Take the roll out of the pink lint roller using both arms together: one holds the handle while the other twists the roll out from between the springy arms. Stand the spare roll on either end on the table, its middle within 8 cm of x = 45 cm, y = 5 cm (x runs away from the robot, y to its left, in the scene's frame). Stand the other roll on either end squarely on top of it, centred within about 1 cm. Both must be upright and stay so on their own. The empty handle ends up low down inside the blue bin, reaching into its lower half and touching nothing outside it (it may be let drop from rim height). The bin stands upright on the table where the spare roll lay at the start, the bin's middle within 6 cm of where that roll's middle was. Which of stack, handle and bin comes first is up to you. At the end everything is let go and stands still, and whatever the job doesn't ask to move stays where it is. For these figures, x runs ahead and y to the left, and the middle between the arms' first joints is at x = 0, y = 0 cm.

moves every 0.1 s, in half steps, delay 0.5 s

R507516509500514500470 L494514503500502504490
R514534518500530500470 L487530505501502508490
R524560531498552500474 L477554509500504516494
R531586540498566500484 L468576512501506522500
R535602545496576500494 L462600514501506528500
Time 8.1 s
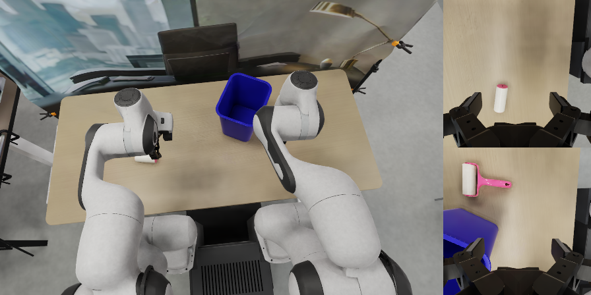C570 R547721345498600501506502400085e558639226 L435725332500600497508497400085e447638217

R535608547496580502500 L456612515500506532500
R532608548494582501500 L454620515498506534500
R532606548496582502500 L454622517498506534500
R532606550496582502500 L453622519500506534500
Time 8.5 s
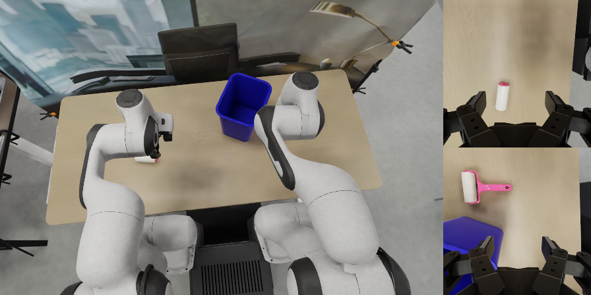C570 R550724348498600503490503400058e556638229 L434728333496600498507498400075e447637218

R532606550496584502500 L453622519500508532500
R530606550496584502500 L455624519500508532500
R530604552496584502500 L457624519500508530500
R529602556496582502500 L463622520499506528500
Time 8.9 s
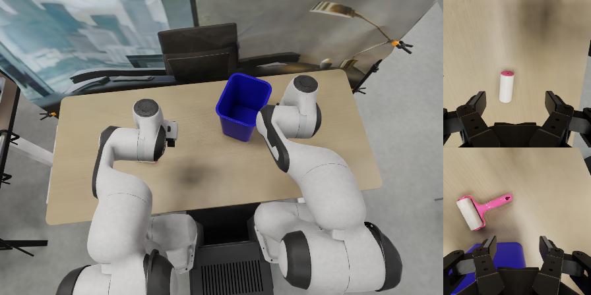C570 R555738354499600503453502412055e552633241 L427742335480598499503500400075e449635226

R531602560496582502500 L467622520499506524500
R533600560496580502500 L475610523500504520500
R535602561496580502500 L481600528500504516500
R530588552496566500500 L486580529501502510500
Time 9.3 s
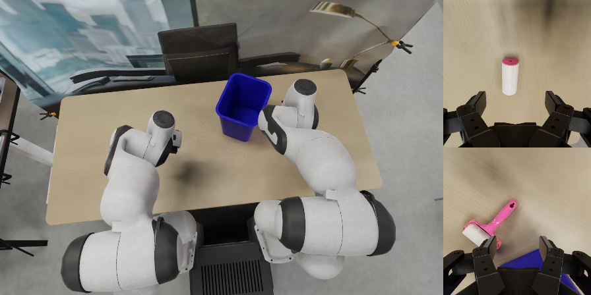C570 R561752361500600502421502439055e552631257 L419757338462592501498501400075e451631242

R525576545496554500500 L487566525501500510500
R514552532498534500500 L492542519501498506500
R509530523498520500500 L494526513
R506516515500510498500 L497514510
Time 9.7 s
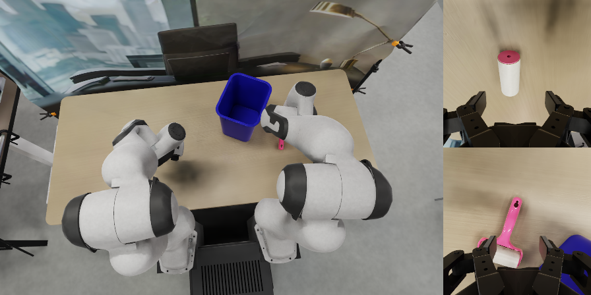C570 R565764367500600502403500476055e554631273 L413772338447585503493500400075e447631261

R505508511 L495508507
R505506507 L496506503
R505508505 L496506502
R504508502 L498506502
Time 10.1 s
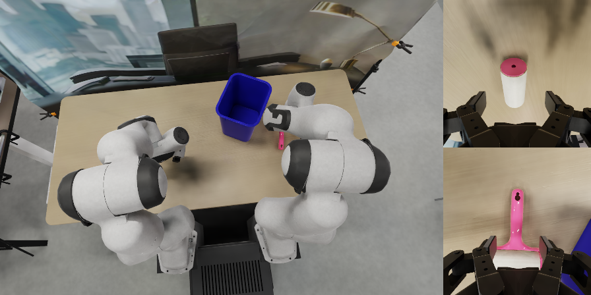C570 R568774372499600500400499502055e558633286 L411781340444583504492500400075e440633273

R504508502 L500506502
R502506502 L500504502
hold
hold
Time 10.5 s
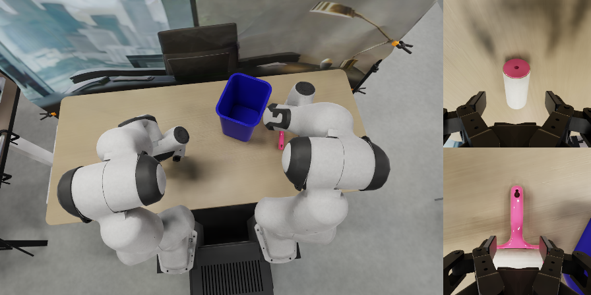C570 R568775373500600500400500505055e558634288 L411781341444582504493500400075e439634275

hold
hold
hold
hold
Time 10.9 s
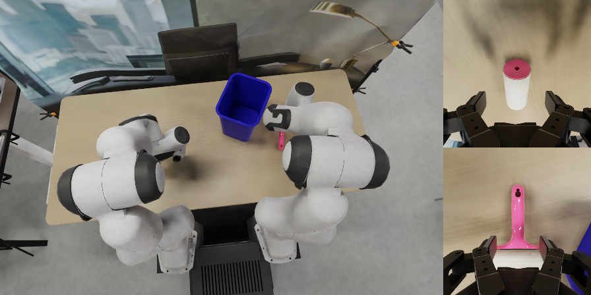C570 R569776374500600500400500505055e559634289 L411782342443582504493500400075e438634276

R500518498 L488514499
R500540498 L478528499
R498566496 L464548500
R499586494 L456564499498500500500
R501584492 L458566501
R501576494 L464562502
R500560496 L471554503
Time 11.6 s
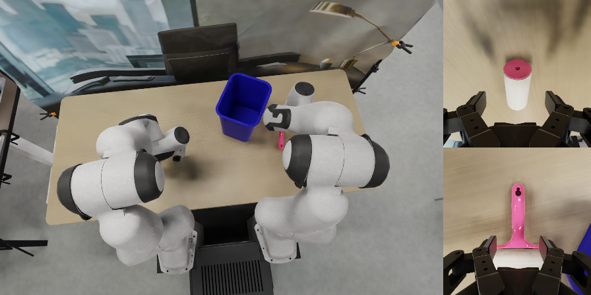C570 R569776374501600500400500505055e559635290 L410783342443582505493500400075e438634277

R500548500 L475546505
R500530504 L483530504
R499516506 L490520503
R499506506500500500460 L496510502498500498460
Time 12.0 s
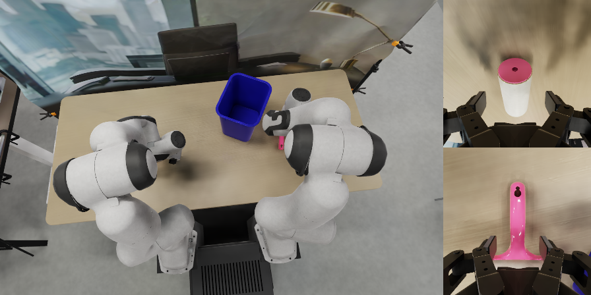C570 R569787374500600500400500505055e561638297 L404789341442581505492501400075e432637283

R500502504500500500460 L496504502500500498460
R498500504500500500460 L496502500500500500460
R498500502500500500460 L496502498500500500460
R498502500500500500468 L498502498500500498460
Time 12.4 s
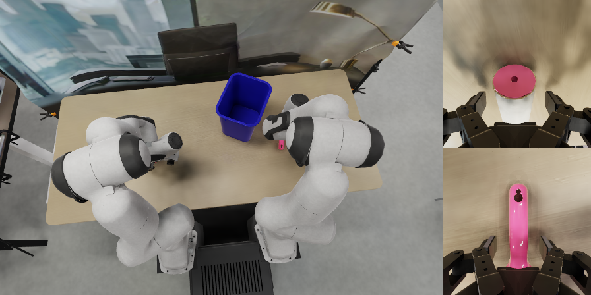C570 R569794373500600500400500505055e563641303 L401795342442582505492500400075e427641289

R498502500500500500478 L500504498498500498460
R498502498500500500479 L500504498498500498460
R498502498500500500479 L502504498498500498460
R498502498500500500479 L502504498498500498460
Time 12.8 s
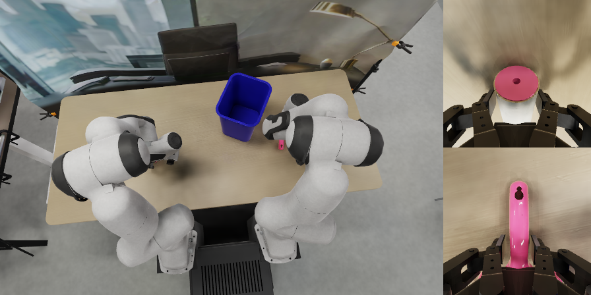C570 R569794373500600500400500505027e563642304 L401795342443582505492500400046e427641289

L502504498
R501474490500496500490 L514480500499498490490
R502448482500492500490 L526454503498498482490
R506400468500484500490 L558420507499496462490
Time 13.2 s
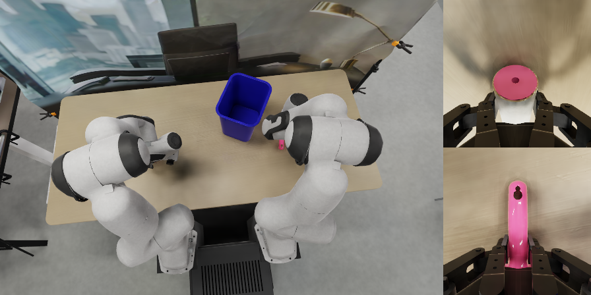C570 R569794374500600500400500505021e563642304 L400795342442582505492500400040e427641289

R510356453498478502490 L579390510500498450490
R511336443498476502490 L586396506505500446490
R512334437500476500490 L589414501506500448490e580454389
R510346433500478500490 L592440493506502450490
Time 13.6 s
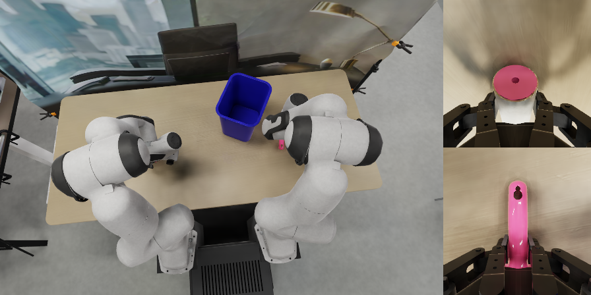C570 R569794374501600500400500504021e562641303 L401795342444583504493500400040e427641288

R509360429500478500490 L594462489504502452490
R508370431500478500490 L594476491504502452490
R510376433500478500490 L597480496504502452490
R513360429500476500490 L612480504507502444490
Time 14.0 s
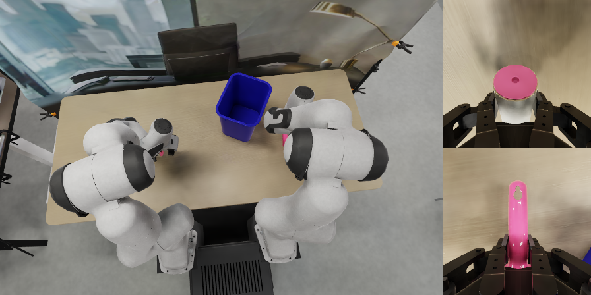C570 R570779372500600500400500496021e560636291 L412786346467594501498500400040e433636279

R515344425500472500490 L624478507506500436490
R497330425500462500490 L636476508505500428490
R478322429502454500490 L641472517505500424490
R439346440502440500490 L642470525507500422490
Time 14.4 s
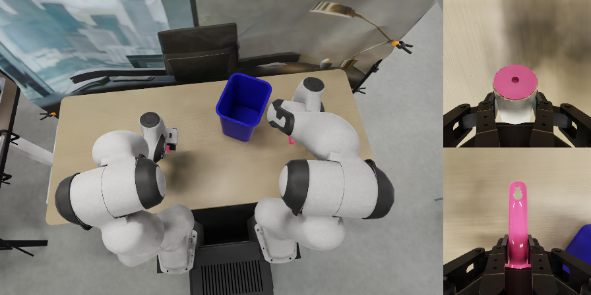C570 R571759367500600500401500486021e554631271 L425781347492600501501501400040e440633272

R408376449502430500490 L639474531509498423490
R378424461500424502490 L637478531507498422490
R362460471498422502490 L635484532507496422490
R353488480496420500490 L621496531506496430490
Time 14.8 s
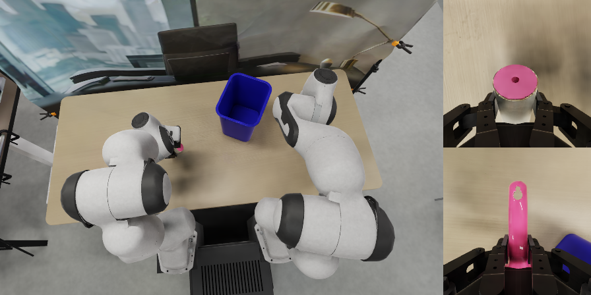C570 R573738360500600499404500473021e550631252 L442779347523597502505501400040e442632271

R350502488496420500490 L605506531508496436490
R350508492496420498490 L569530527507498457490
R351510498496420500490 L540548523509498473490
R352512504496420500490 L520546521508498485490
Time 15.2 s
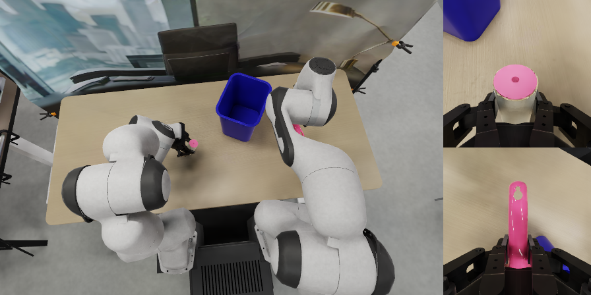C570 R559720355500600502418501443021e549634237 L463775350558581504508499400040e441634275

R352512510498420500490 L512538518509498489490
R355512513498422500490 L506528517509498493490
R357512513498424500490 L504524517508498497490
R382510512496438500490 L502514514508498499490e502510518
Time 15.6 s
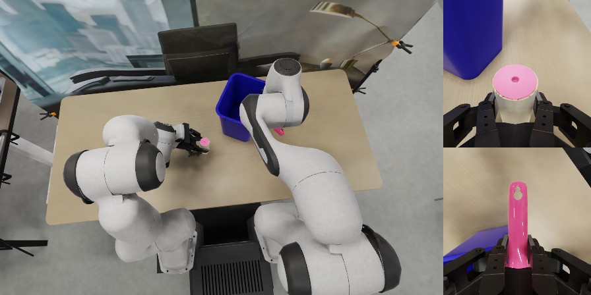C570 R536720354500600501447501415021e552634237 L477777351578562505509496401040e437638285

R406508511496448500490 L502506514508498499490
R446504510498466500490 L505502513510498499490
R475500509498480500490 L509496511510500499490
R495498505498490500490 L509496511508500499490
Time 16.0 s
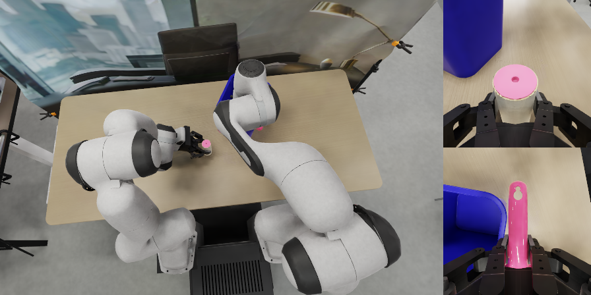C570 R513721354500600501483501401021e553632243 L479783352581558505509496401040e433642293

R502496502500494500490 L509496509508500499490
R504496500 L507496509506500499490
R504496500 L505498505
R504496500
